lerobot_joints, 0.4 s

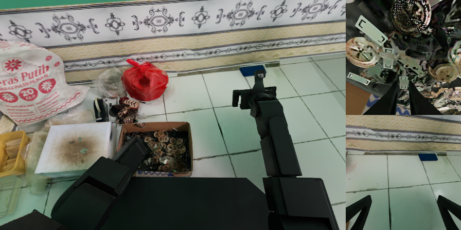R joints -6 9 -1 -90 0 1 39, 611 -277 352, 85 -10 -52, -1 -99 17, 99. L joints 14 -3 -24 43 51 42 -47, 415 167 44, -11 -9 -99, 63 -78 0, 16. Torso joints 294. Base. Camera 218 25 835, 50 0 -86, 1 -100 1
{"right_j1.pos": -6.5, "right_j2.pos": 9.4, "right_j3.pos": -0.8, "right_j4.pos": -90.5, "right_j5.pos": 0.3, "right_j6.pos": 1.5, "right_j7.pos": 39.1, "right_grip.pos": 99, "left_j1.pos": 14.3, "left_j2.pos": -3.4, "left_j3.pos": -24.4, "left_j4.pos": 42.6, "left_j5.pos": 51.2, "left_j6.pos": 42.3, "left_j7.pos": -46.6, "left_grip.pos": 16, "t1.pos": 294.1, "forward.pos": 0.0, "left.pos": 0.0, "turn_left.pos": 0.0}

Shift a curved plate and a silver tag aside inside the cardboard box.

{"right_j1.pos": -6.5, "right_j2.pos": 9.4, "right_j3.pos": -0.8, "right_j4.pos": -90.5, "right_j5.pos": 0.3, "right_j6.pos": 1.5, "right_j7.pos": 39.1, "right_grip.pos": 99, "left_j1.pos": 14.3, "left_j2.pos": -3.4, "left_j3.pos": -24.4, "left_j4.pos": 42.6, "left_j5.pos": 51.2, "left_j6.pos": 42.3, "left_j7.pos": -46.5, "left_grip.pos": 7, "t1.pos": 294.1, "forward.pos": 0.0, "left.pos": 0.1, "turn_left.pos": 0.0}
